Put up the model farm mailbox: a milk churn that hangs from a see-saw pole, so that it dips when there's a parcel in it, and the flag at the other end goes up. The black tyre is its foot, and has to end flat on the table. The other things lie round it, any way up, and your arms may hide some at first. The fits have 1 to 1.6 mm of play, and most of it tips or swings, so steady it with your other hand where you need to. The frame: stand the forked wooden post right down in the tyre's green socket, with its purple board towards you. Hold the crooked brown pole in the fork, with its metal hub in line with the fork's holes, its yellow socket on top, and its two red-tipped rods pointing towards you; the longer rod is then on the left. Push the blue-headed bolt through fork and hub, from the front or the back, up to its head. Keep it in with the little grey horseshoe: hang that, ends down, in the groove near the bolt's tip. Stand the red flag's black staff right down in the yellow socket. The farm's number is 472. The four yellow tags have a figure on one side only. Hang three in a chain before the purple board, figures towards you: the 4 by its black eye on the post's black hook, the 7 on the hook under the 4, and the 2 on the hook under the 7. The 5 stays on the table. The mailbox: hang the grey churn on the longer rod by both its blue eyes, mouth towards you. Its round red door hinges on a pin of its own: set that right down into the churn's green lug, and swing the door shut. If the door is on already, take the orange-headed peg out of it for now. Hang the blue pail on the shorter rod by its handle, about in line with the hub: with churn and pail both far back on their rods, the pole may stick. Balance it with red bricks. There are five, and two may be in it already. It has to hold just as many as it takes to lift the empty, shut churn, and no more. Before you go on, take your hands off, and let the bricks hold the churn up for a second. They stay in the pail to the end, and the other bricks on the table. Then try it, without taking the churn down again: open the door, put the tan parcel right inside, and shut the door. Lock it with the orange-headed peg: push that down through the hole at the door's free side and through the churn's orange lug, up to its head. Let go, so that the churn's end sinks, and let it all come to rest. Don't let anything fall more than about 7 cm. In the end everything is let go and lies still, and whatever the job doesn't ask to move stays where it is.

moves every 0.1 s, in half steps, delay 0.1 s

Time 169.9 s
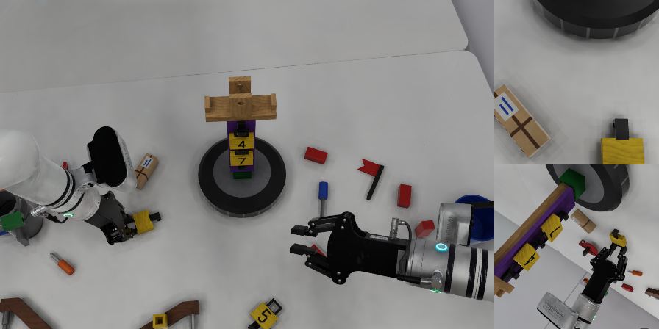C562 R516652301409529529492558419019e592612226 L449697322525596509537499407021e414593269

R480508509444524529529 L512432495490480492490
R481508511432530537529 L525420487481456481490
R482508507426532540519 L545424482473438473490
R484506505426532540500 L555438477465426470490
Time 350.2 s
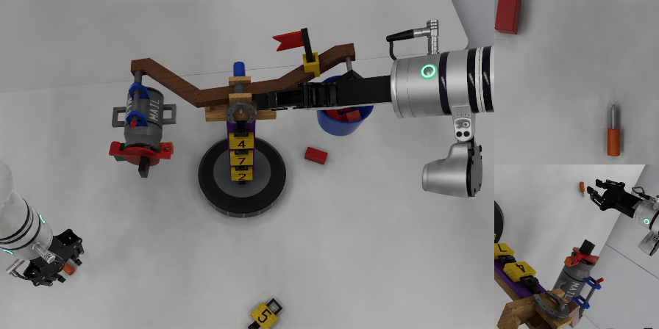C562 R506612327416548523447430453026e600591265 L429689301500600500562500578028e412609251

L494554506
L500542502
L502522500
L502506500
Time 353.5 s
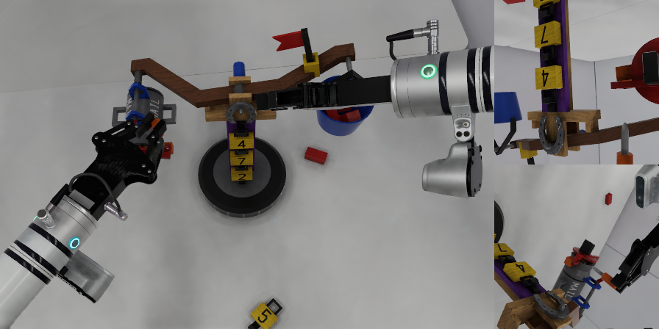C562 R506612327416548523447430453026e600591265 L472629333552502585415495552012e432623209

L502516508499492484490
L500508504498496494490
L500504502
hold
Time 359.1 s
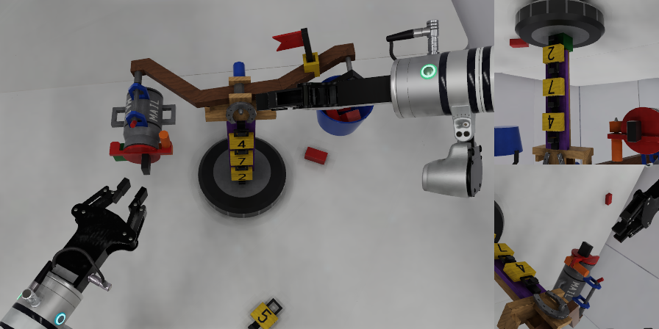C562 R506612327416548523447430453026e600591265 L464642315545511588411496546020e416614192

hold
hold
hold
hold
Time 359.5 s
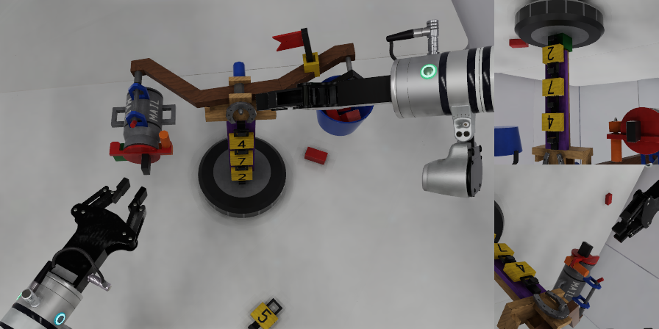C562 R506612327416548523447430453026e600591265 L464642315545511588411496546020e416614192

hold
hold
hold
hold
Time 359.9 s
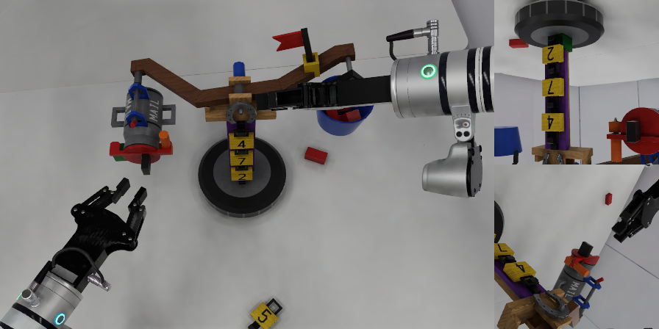C562 R506612327416548523447430453026e600591265 L464642315545511588411496546020e416614192

done
